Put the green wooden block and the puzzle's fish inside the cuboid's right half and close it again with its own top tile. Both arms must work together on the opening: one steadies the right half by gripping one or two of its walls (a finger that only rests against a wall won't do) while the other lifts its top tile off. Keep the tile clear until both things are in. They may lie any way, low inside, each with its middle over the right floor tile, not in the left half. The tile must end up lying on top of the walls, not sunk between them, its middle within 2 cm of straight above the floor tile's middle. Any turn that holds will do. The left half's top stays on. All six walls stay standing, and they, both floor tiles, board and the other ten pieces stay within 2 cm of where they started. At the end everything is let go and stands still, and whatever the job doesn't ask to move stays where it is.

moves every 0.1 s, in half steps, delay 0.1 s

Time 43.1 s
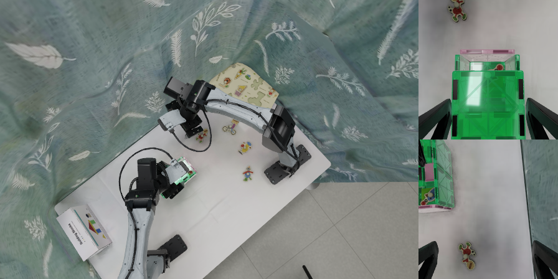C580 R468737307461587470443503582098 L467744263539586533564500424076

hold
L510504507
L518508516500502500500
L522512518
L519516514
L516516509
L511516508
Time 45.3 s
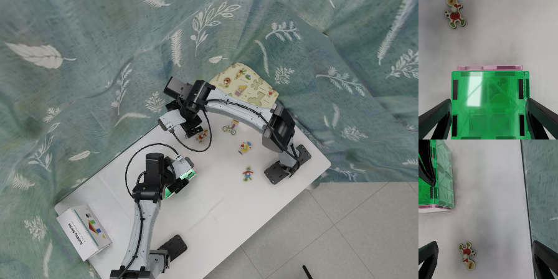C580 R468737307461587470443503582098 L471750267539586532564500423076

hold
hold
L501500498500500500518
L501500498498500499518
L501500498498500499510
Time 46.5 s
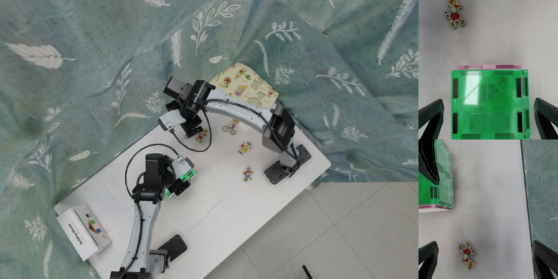C580 R468737307461587470443503582098 L471748266539586534563502423093

L495432496506500499500
L491426499496500499500
L474398501501500498500
L461380499506500499500
L457394498510498500506
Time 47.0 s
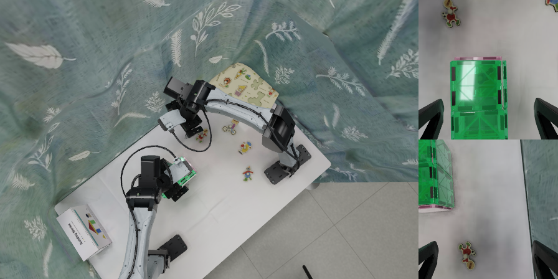C580 R468737307461587470443503582098 L469737261539588526563495423093

L465406504518500498506
L478434506518502498500
L489454509516502499500
L495464511514502501500
L495466511513500499500
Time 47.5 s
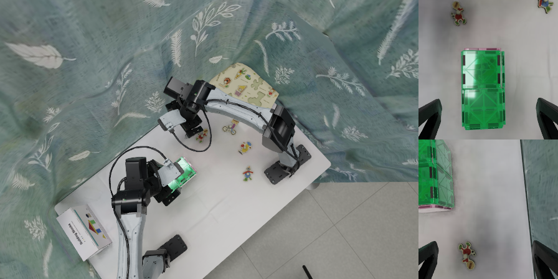C580 R468737307461587470443503582098 L465728259539588527563496423097

L495466511513500499500
L495468511513498499500
L497474508510498500500
L498482506507498500500
L499492504
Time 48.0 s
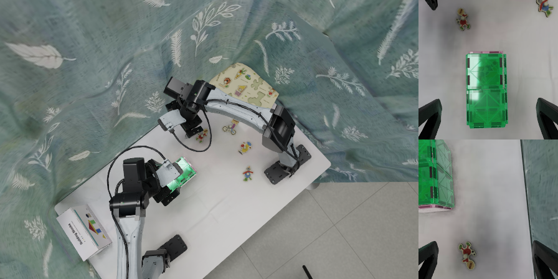C580 R468737307461587470444503582098 L464724260539587531563499422097

hold
hold
hold
hold
hold
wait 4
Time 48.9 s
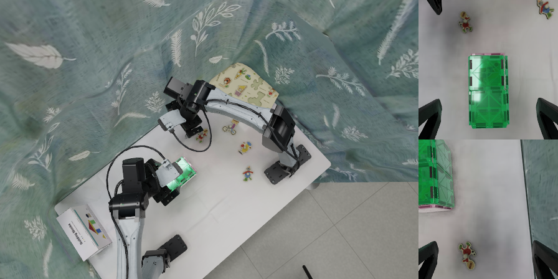C580 R468737307461587470444503582098 L464723261539586532563500422097

hold
hold
hold
hold
hold
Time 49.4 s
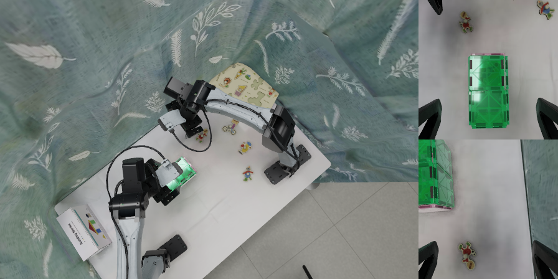C580 R468737307461587470444503582098 L464723261539586532563500423097

done
